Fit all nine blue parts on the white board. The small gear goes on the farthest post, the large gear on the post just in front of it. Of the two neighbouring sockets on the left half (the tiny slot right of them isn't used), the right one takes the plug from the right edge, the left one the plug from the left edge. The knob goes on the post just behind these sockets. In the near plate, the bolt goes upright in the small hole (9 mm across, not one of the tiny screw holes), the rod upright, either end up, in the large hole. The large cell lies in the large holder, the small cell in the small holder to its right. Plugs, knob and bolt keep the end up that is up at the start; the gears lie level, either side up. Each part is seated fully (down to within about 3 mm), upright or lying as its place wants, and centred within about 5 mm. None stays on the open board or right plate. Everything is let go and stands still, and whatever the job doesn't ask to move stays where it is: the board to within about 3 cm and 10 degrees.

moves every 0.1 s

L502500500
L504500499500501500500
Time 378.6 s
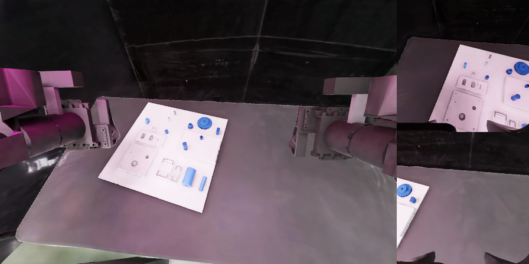C555 R562592303501569572600500499074 L438587310498566575600500502074

L512501497499503499500
L522502495499505498500
L538508491495508497500
L548515487491510496500
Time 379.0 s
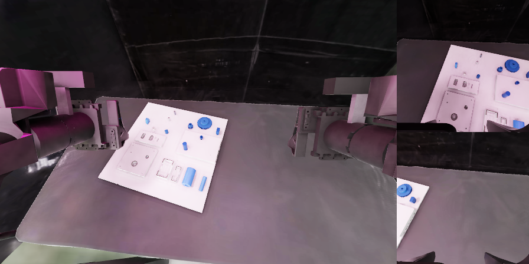C555 R562592303501569572600500499074 L446587309505566575600498495074

L559530483484511496500
L564543480478511498500
L566559479472509501473
L565568476468508505473
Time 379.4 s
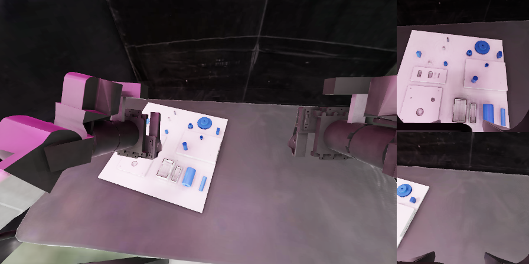C555 R562592303501569572600500499074 L469598305519578560597493479051

L556570477469505508485
L549569479471503511507
L534563483475501512500
L524556486479500512500
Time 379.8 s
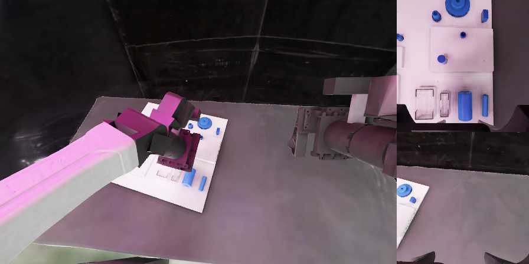C555 R562592303501569572600500499074 L486617300516592537596495472047

L510545489484498510500
L502535491488498509500
L497523493492498507500
L496515495494498505500
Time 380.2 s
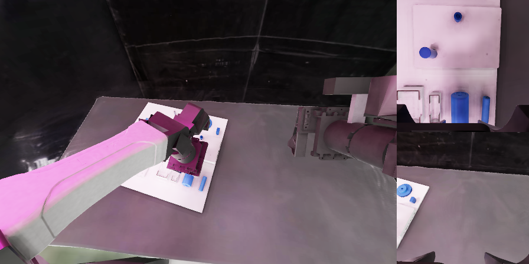C555 R562592303501569572600500499074 L490628299509596525596498473047

L496510495496499504500
L496509494496499504500
L496509494496499504500
L496509494496499504500
L496509494496499504500
L496509494496500504500
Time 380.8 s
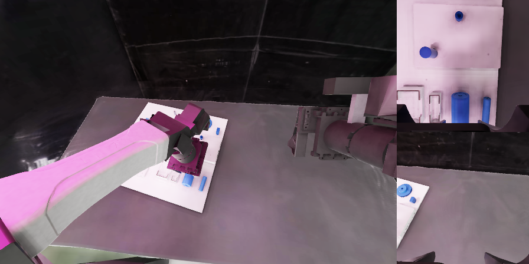C555 R562592303501569572600500499074 L489629299507597524597499474047

L497508494496500503500
L497505496497500502500
L499502498
hold
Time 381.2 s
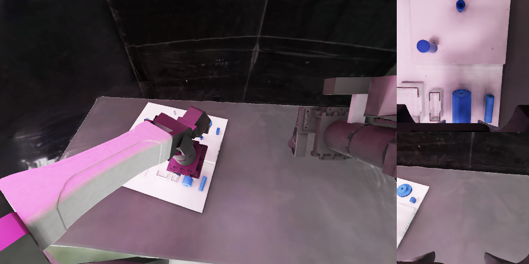C555 R562592303501569572600500499074 L488631297505598521597501474047

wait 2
L501502503
L502505504500500501500
L502510506499500502500
L502514506498500503500
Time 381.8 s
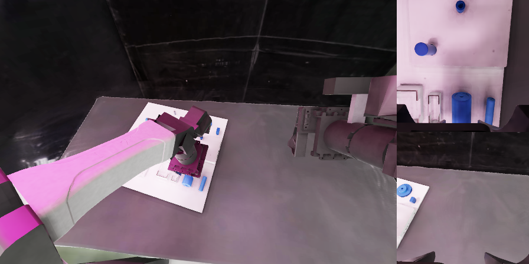C555 R562592303501569572600500499074 L489633299504598520597502474047

L501514504498500503500
L500513502498500503500
L500508501
L501505502
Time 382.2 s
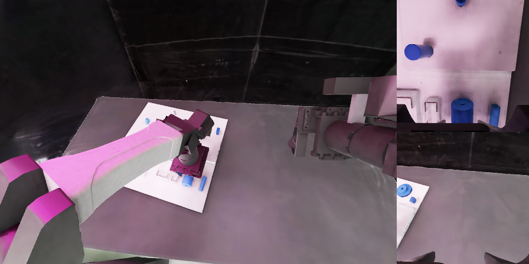C555 R562592303501569572600500499074 L489637299500598517597504474047

L501502502
L501501502
L502501502
L502501502
L502501502
L501500502
L501500502
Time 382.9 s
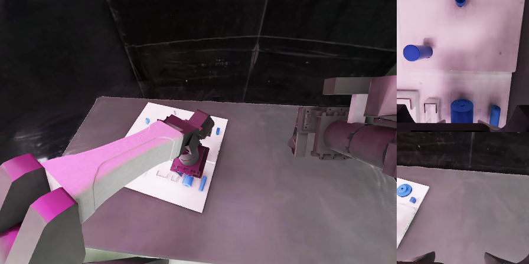C555 R562592303501569572600500499074 L489637299500598518597504474047

hold
hold
hold
hold
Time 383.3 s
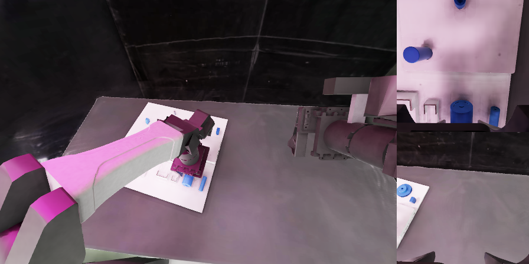C555 R562592303501569572600500499074 L489637299501598518597504474047

L500500500499500500460
L499500500499500500460
L499500500499500500467
L499500499499500500472
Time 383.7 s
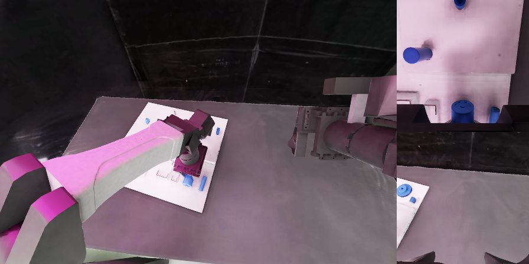C555 R562592303501569572600500499074 L489637300501598518597504474029

L500500499499500500472
L499500499499500500472
L499497499500500499490
L499494498
L499484498503500497490
L499474497506500496490
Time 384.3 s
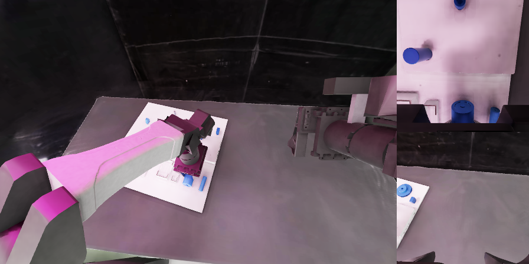C555 R562592303501569572600500499074 L489637300501598518597504474029

L491468500507502495490
L483465503508503495490
L469475507504505498490
L456488511501507501490
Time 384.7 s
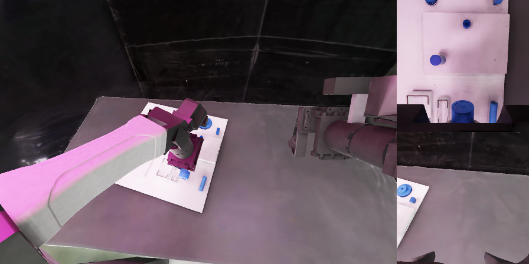C555 R562592303501569572600500499074 L485628303506596526596502473029

L450499511498506503490
L451502509497504503490
L463506504496502502490
L474510500495501501490
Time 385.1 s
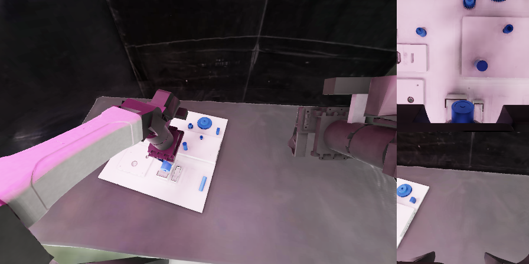C555 R562592303501569572600500499074 L472628309503597526596504474029

L487511495495502501490
L495512492494502501490
L498510491495502500490
L498507492496502500490
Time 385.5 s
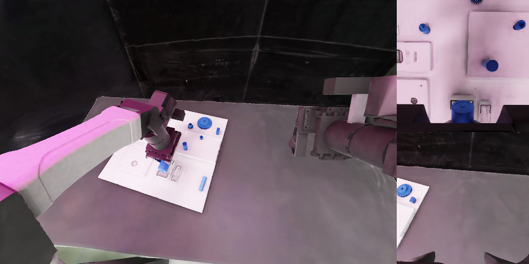C555 R562592303501569572600500499074 L469630310502597523596504474029

L498504493497502500490
L498503493
L498503493
L498503493
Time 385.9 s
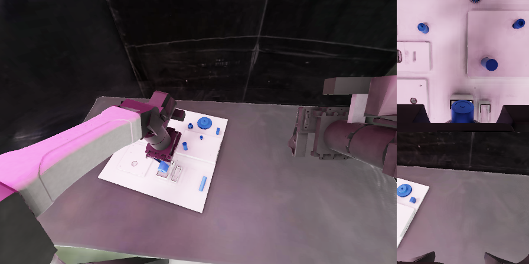C555 R562592303501569572600500499074 L469630309503597522596504473029

L498503494
L498503495
L498502496
L499501498
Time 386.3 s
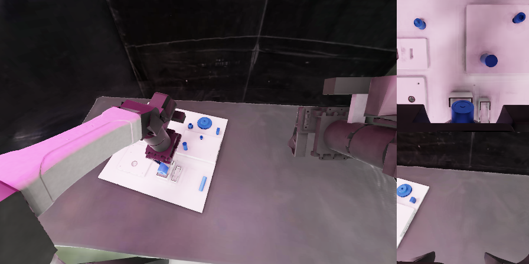C555 R562592303501569572600500499074 L469631308503598520596503472029

hold
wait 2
L499502501
L498504502500499501490
L499506502
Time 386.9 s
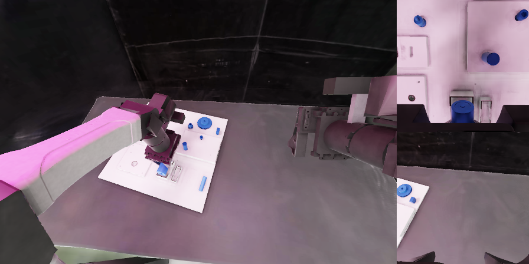C555 R562592303501569572600500499074 L468631307502598520596503472029

L500508504499500502490
L501510504
L501510505499500502490
L501507506
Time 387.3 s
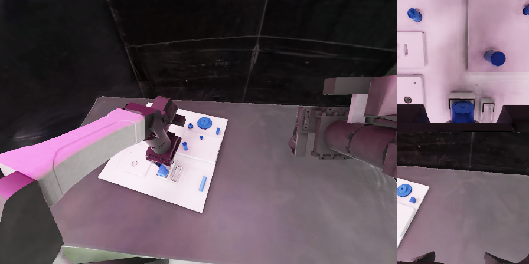C555 R562592303501569572600500499074 L468635307501599516596504472029

L502504506501500501490
L502502507
L502502506
L502501506
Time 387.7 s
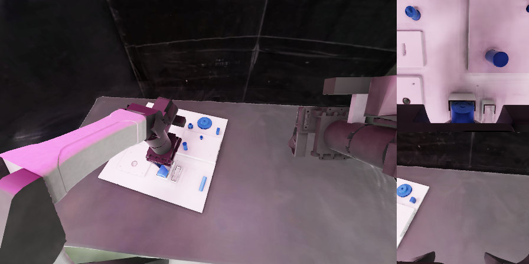C555 R562592303501569572600500499074 L468636307500599516596504472029

L502500506
L502500506
L502500506
L502500506
L502500506
L502499505
L502499505
L502499505
L501499504
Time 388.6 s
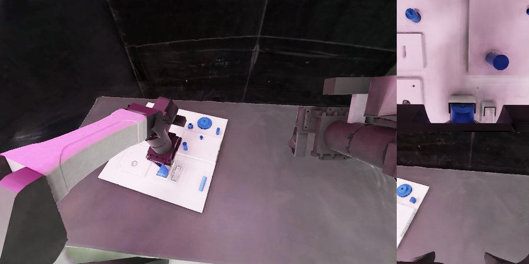C555 R562592303501569572600500499074 L468636308501599516596504472029

L501499503
L501499502
L501499503
L500499503
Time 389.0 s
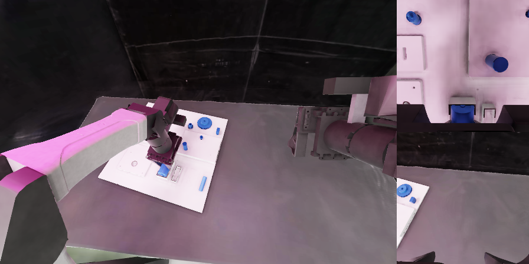C555 R562592303501569572600500499074 L468636308501599517596504472029

L500499502
L501499502
L501499502
L501499503
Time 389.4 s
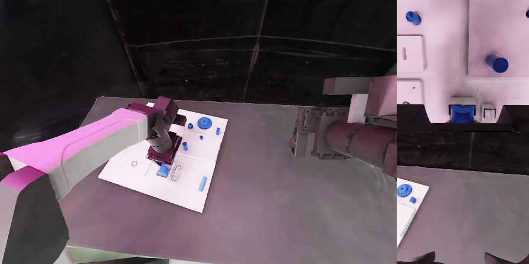C555 R562592303501569572600500499074 L468636308501599516596504472029

L501499503
L501499503
L501499503
L501499503
L501499503
L501499503
L501499503
L501499503
L501499502
L501499502
L501499502
L501499503
L501499502
L501499502
L500499502
L500499502
L501499502
L501499502
L501499502
L500499502
L501499502
L501499502
L501499502
L500499502
L500499502
L501500502501500500514
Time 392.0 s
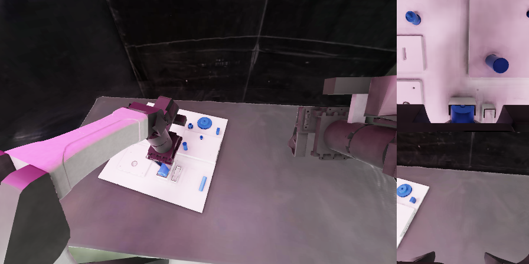C555 R562592303501569572600500499074 L468636308500599516596504472029

L501499502501500500512
L500499502501500500512
L498500497
L494504484493500502500
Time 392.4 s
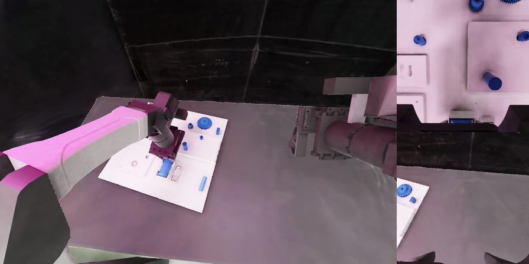C555 R562592303501569572600500499074 L471635314503597525596504473040

L493505479491500503500
L493505479491500503500
L493502480492500502500
L494499484494500501500
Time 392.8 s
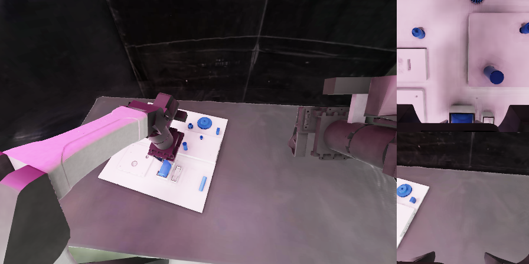C555 R562592303501569572600500499074 L470635312502598521596504472040

L496490488499500500500
L498481491502500498500
L501477492504499497500
L504476493505497497500
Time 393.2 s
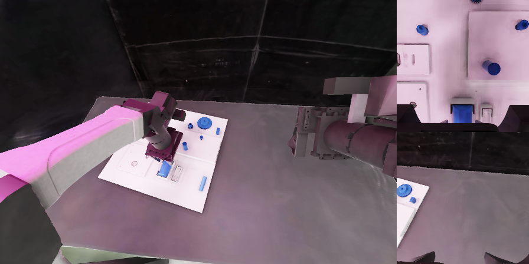C555 R562592303501569572600500499074 L469630311503597523596504473040

L515485487503497497500
L523494481500496497500
L539500472499498497500
L550500468499499497500
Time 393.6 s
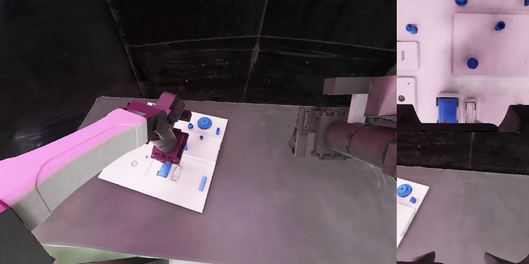C555 R562592303501569572600500499074 L477629306504597524596502474040

L555499467500500496489
L557498469501500496489
L547504474500500497500
L540510480499500499500
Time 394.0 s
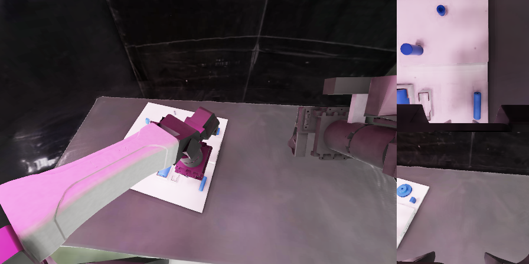C555 R562592303501569572600500499074 L495629295508597523595500468030

L526516490498499501500
L517521497497499502500
L509517502498498502500
L505510505
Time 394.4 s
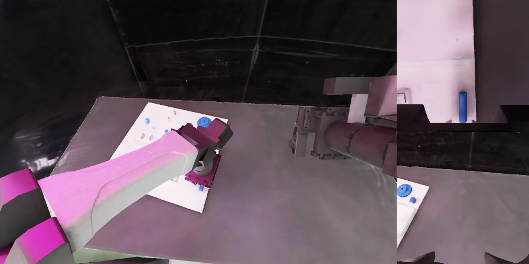C555 R562592303501569572600500499074 L499635291505598519595501468029

L505503506
L505500506
L505500506
L505501505
L505500505
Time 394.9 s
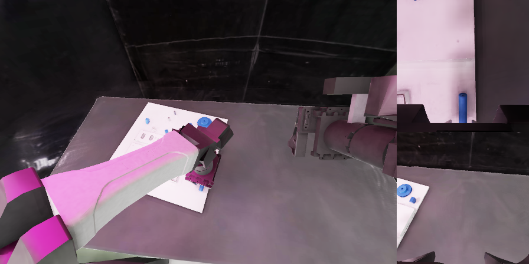C555 R562592303501569572600500499074 L500635292505598520595501468029

L504501505
L502501503
hold
hold
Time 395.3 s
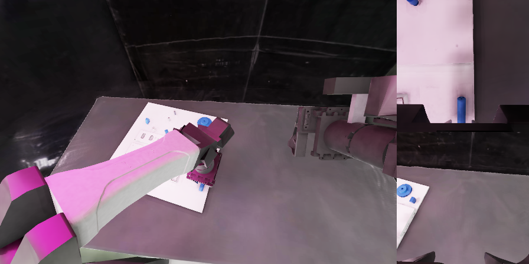C555 R562592303501569572600500499074 L500635293506598520595501469029

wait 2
L500502501499500501500
L500504502
L501507503499500502500
L500509502498500503500
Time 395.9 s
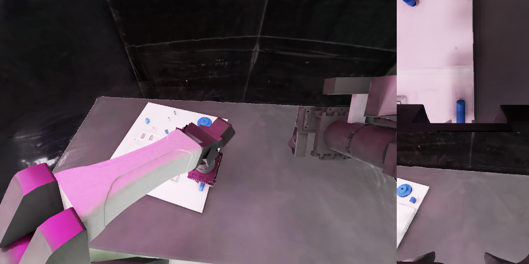C555 R562592303501569572600500499074 L501636294505598520595501469029

L500509502498500503500
L499508500498500503500
L497505498
L497503498
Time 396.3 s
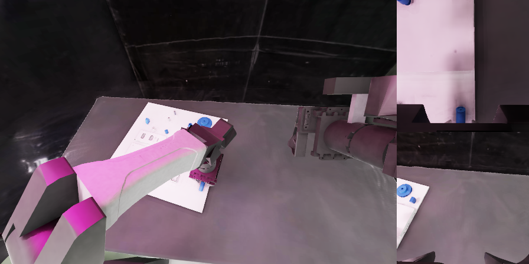C555 R562592303501569572600500499074 L501639295503598519595503469029

L497501498
L498501498
L498501498
L498501498
L498501498
L498500498
L498500498
L498500498
L498500498
L499500498
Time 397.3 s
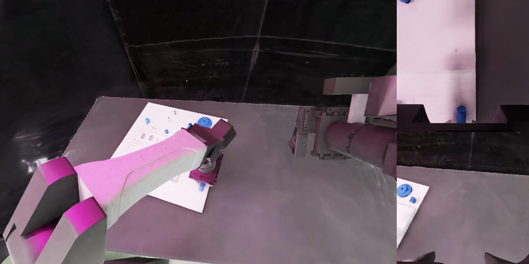C555 R562592303501569572600500499074 L501640294502598518595504469029

hold
hold
hold
L499500500500500500471
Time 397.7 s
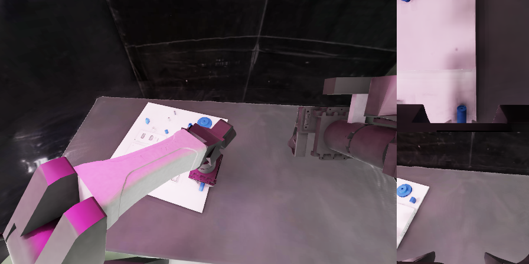C555 R562592303501569572600500499074 L501640294502598518595504469029

L500500500500500500471
L500500500500500500485
L500500500500500500489
L500500500500500500489
L500500500500500500489
L500497500
L500494500501500499490
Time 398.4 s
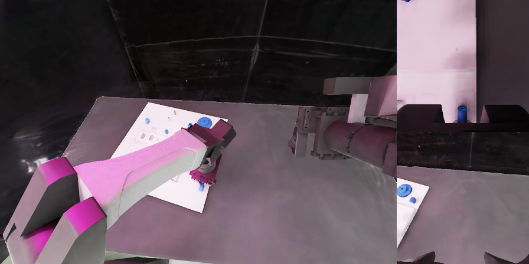C555 R562592303501569572600500499074 L501640294502598518595504469011

L500484500503500497490
L500474501506500495490
L492467504507501493490
L485462506508502493490
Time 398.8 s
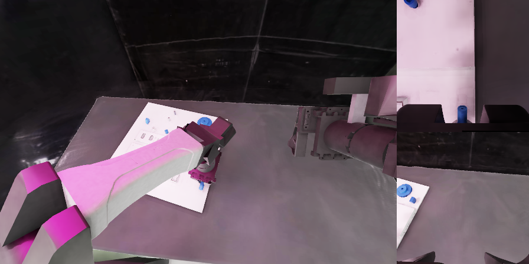C555 R562592303501569572600500499074 L500635294504598521595502469011

L471472511506503495490
L459485516504504498490
L452500517500503501490
L452508517498501501490
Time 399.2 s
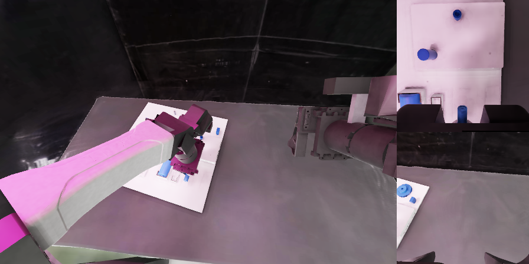C555 R562592303501569572600500499074 L489630299504597525595503470011

L464510514497500500490
L475513510496498500490
L489512505497500499490
L497513501497501499490
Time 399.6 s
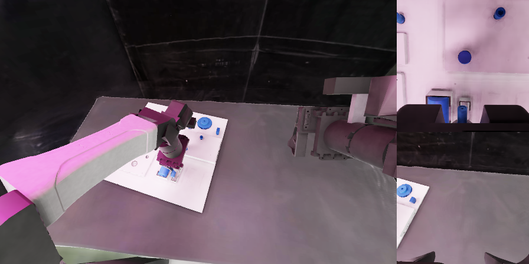C555 R562592303501569572600500499074 L477633304501598522597505475011

L502509499498502498490
L503505499499502498490
L504504499499502498490
L503504499
L503504499
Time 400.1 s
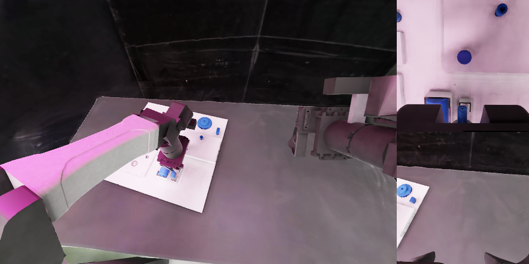C555 R562592303501569572600500499074 L477634304501598520596505474011

L503503499
L503503499
L502503499
L501503499
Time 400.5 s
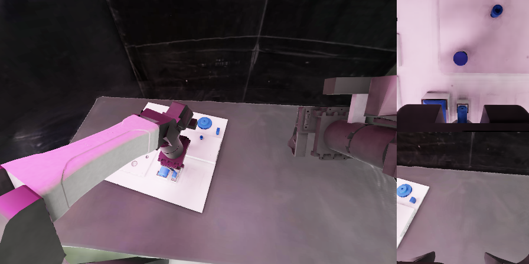C555 R562592303501569572600500499074 L478635304503598520596503473011

L500502498
hold
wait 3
L499501499
L499502498
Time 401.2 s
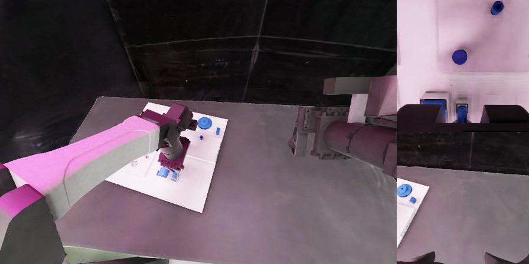C555 R562592303501569572600500499074 L478635304503598520596503473011

L499503499
L500502500499500500490
L501501502
L501502502
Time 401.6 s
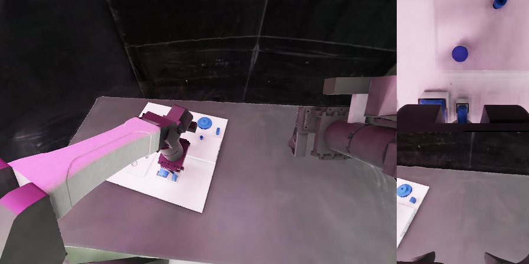C555 R562592303501569572600500499074 L478637303502598518596503473011

L501502502
L501501503500500500490
L501501503
L501501503
